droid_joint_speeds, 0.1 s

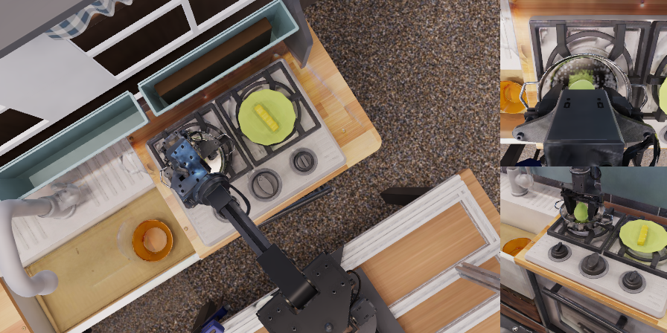R joints 11 21 10 0 59 9, 341 69 45, -1 -1 -100, 3 -100 1, 44. Camera 255 13 874, 4 -2 -100, -51 -86 0

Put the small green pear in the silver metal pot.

[0.02, -0.23, -0.21, -0.08, 0.29, 0.04, 0.19]
